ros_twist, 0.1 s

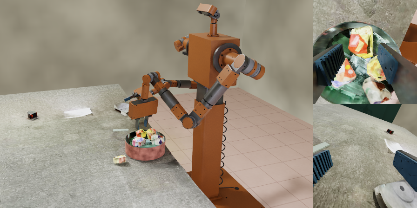R 389 -384 114, 94 1 -33, 11 -96 27, 88. L 428 18 126, 5 -20 -98, -97 -25 0, 47. Camera 941 1680 888, -32 -88 -34, -94 34 0

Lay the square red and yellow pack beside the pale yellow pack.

right_twist: {linear: {x: 0.000, y: 0.000, z: 0.000}, angular: {x: 0.00, y: 0.00, z: 0.00}}
right_gripper: {position: 0.088}
left_twist: {linear: {x: 0.002, y: -0.009, z: 0.016}, angular: {x: -0.02, y: 0.00, z: -0.01}}
left_gripper: {position: 0.048}
